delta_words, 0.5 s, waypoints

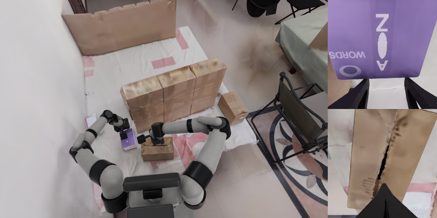R -69 1038 424, -5 100 -2, -28 1 96, 0. L -311 1157 573, -1 100 8, -95 2 -31, 45. Camera 1228, -2 84 54, 100 2 0

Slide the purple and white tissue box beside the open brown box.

R right 0 tipaway 0 L down 4 near 72 tipnear 15 ccw 5 close 1
